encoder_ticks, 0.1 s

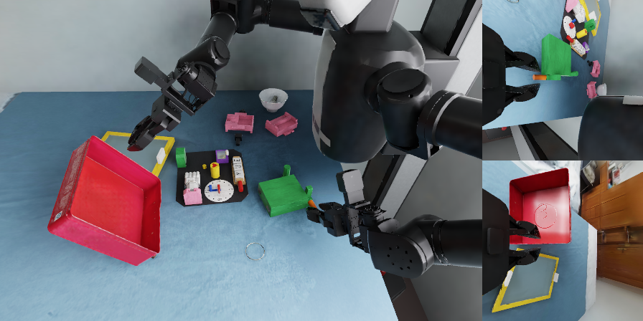R joints -98 -16 99 -93 -129 7 -66, 601 85 207, 76 13 -64, 17 -99 -1, 24. L joints 112 56 42 -145 11 -10 -20, 93 166 30, 24 -75 -61, -95 -31 0, 31. Camera 315 703 724, -1 -73 -68, -100 1 0
928,1870,3169,988,584,2128,1300,24,3317,2688,2530,399,2176,1929,1823,31

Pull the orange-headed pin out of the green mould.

928,1870,3169,988,584,2128,1300,25,3312,2699,2522,398,2175,1936,1831,30
